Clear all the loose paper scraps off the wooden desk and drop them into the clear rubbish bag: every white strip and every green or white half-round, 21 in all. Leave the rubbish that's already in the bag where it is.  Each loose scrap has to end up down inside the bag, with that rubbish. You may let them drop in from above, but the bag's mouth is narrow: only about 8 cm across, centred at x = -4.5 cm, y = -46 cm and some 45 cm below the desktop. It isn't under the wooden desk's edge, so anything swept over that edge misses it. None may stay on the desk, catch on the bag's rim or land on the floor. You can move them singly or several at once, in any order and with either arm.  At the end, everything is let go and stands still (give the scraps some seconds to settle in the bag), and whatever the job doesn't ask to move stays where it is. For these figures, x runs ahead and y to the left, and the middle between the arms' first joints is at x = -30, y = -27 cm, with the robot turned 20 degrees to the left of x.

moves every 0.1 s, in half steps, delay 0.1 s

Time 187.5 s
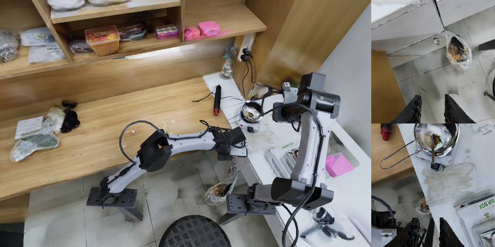C558 R593654356501589546600503492020 L554719348536592515502515401023

L366510592469404506500
L354512582467398506500
L340516570465392506500
L335518557464390505500
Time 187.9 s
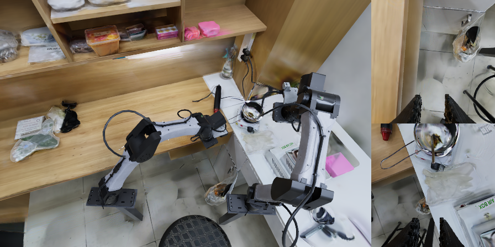C558 R593654356501589546600503492020 L532719365527595518551502414023

L329522542465388506500
L332524527467388506500
L339524511469392506500
L347524496470396505500
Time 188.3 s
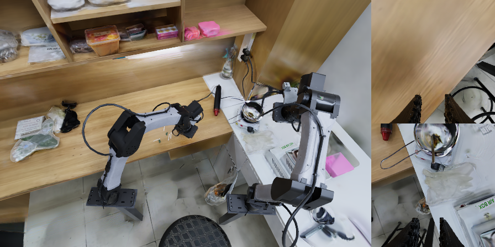C558 R593654356501589546600503492020 L504720374516597517589493456023

L357524485470402505500
L372524479475410507500
L389524472475422507500
L408524466477434506500
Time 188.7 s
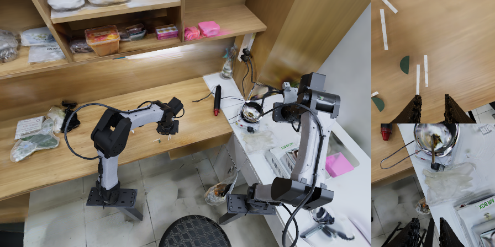C558 R593654356501589546600503492020 L483721375509599514600490502023

L429522466481448508500
L451518468483464507500
L470516471485480507500
L481516475487490506500
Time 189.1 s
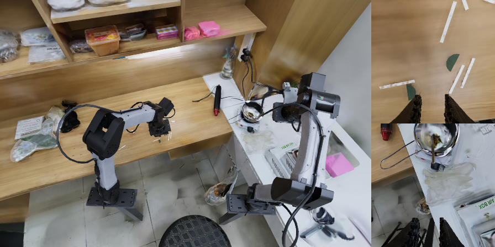C558 R593654356501589546600503492020 L475722374507599512597490523023

L483516475487494506500
L485516474487496506500
L485516474487496506500
L485516474487498506500
